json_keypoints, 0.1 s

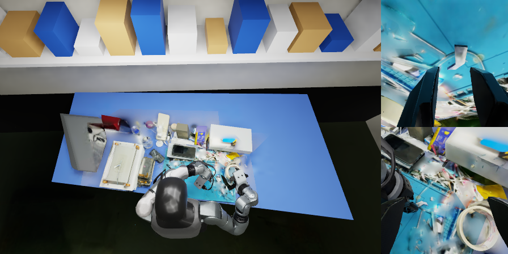R 177 -268 204, 73 37 -57, 42 -91 -5, 82. L 196 -166 45, 12 -14 -98, 65 76 -3, 30. Camera 18 -40 1157, 41 -2 -91, -1 -100 2
{"right": {"points": [89.0, -312.2, 272.7, 155.9, -222.0, 206.5, 198.2, -314.5, 201.5]}, "left": {"points": [181.4, -148.7, 162.7, 212.2, -146.8, 44.1, 179.8, -184.3, 45.5]}}

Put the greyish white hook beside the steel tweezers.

{"right": {"points": [89.0, -312.1, 272.8, 155.9, -222.0, 206.5, 198.2, -314.4, 201.6]}, "left": {"points": [184.1, -147.8, 162.6, 217.4, -144.4, 44.7, 185.2, -182.7, 45.1]}}
